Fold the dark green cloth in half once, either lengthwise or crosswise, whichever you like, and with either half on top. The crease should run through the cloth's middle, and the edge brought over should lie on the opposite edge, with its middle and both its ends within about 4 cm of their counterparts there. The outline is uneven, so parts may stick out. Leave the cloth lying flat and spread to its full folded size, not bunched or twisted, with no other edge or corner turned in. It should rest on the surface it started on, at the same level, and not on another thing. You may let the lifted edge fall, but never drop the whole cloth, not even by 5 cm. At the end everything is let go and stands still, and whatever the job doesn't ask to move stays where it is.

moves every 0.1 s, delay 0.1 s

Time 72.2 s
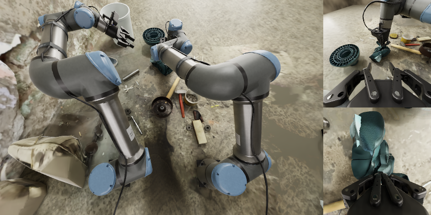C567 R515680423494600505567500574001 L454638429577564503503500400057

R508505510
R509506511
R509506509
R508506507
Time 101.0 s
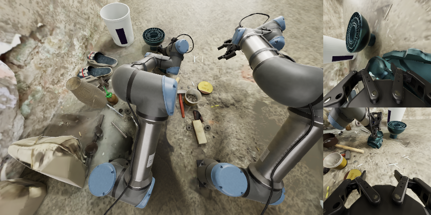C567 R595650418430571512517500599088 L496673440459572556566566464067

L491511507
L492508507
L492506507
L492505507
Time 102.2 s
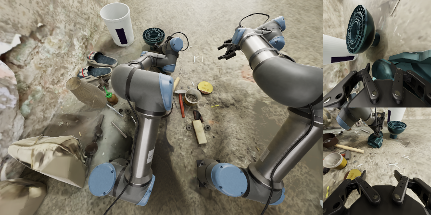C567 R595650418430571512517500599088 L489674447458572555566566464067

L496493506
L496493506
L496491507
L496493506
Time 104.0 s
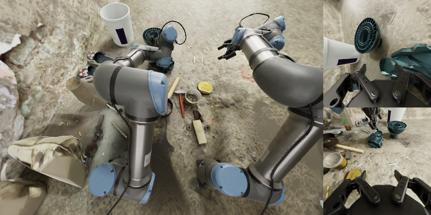C567 R595650418430571512517500599088 L487658442473577558567558454088

L491491487497514488500
L491492488497513490500
L491493489497511491500
L494496493498507494500
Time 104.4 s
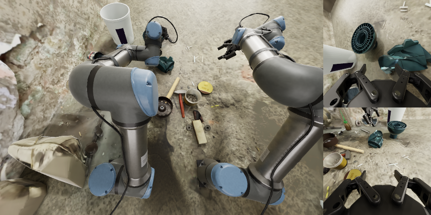C567 R595650418430571512517500599088 L484654437494582557565546440088

L494496492499507494500
L493496491498508494500
L490493488498511492500
L494495492498507494500
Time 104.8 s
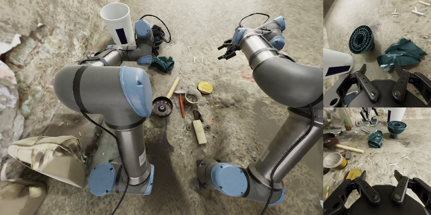C567 R595650418430571512517500599088 L481652434507583556563540433088

L493495492498508494500
L492495492498509493500
L489493490497511491500
L490493490497511490500
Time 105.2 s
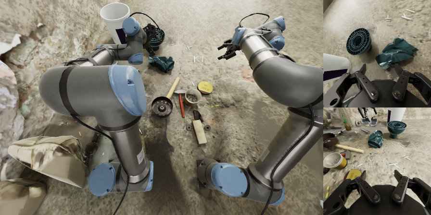C567 R595650418430571512517500599088 L478650431521583552558533425088

L489493491497512490500
L489493493498511491500
L489494494498511491500
L488492495497512491500
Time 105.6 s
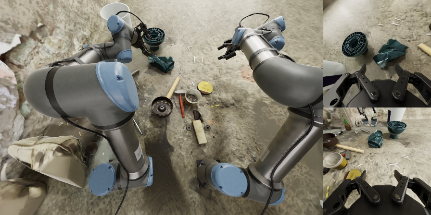C567 R595650418430571512517500599088 L475648428538581545550523416088

L489492497498511492500
L489493498498511491500
L489496498497511491500
L488496498497511491500
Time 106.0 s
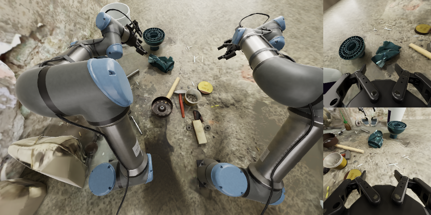C567 R595650418430571512517500599088 L471645427552577536540516410088

L490497498498510492500
L490497498498509492500
L490497498498509493500
L492497499498508494500
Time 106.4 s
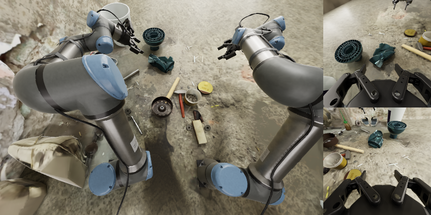C567 R595650418430571512517500599088 L467643426563572528530510405088

L493498499498507495500
L493498499498506495500
L493499499498506495500
L494499499499505495500
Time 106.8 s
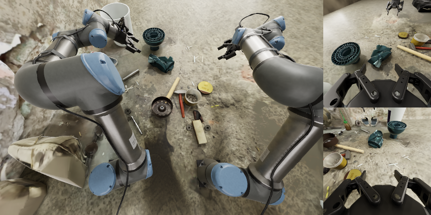C567 R595650418430571512517500599088 L464641425570568520522506403088

L495499500499505496500
L496500499499504497500
L496500500499504497500
L497501499499503497500
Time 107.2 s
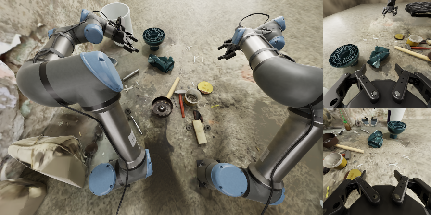C567 R595650418430571512517500599088 L462640425575564514515504401088

L497500500499503497500
L497500499499503498500
L496500500499503498500
L497501500
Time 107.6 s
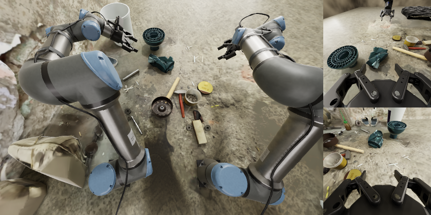C567 R595650418430571512517500599088 L461640425578562510511503401088

L497501500499502498500
L498501500499502498500
L497500500499502498500
L498501500499502498500
